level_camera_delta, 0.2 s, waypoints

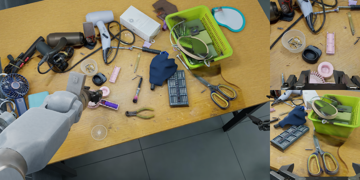R 422 920 311, -52 58 63, 78 0 63, 103. L -148 950 380, 15 84 52, 96 0 -27, 43. Camera 1065, 0 93 37, 100 0 0

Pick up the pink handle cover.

L534532533499505500490
